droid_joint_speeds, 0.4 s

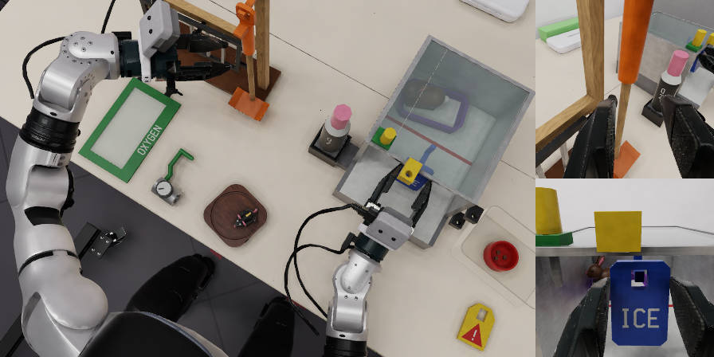R joints -24 -18 21 4 17 -7 -26, 407 -129 131, 98 0 20, 0 -100 0, 43. L joints -50 61 -4 22 -46 38 -58, 390 190 218, 63 -75 -23, -74 -66 11, 32. Camera 145 -36 849, 20 12 -97, 52 -85 0

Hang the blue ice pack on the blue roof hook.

[-0.05, 0.01, -0.01, 0.10, 0.01, -0.04, 0.03, 1.00, 0.00, 0.00, 0.00, 0.00, 0.00, 0.00, 0.00, 0.59]
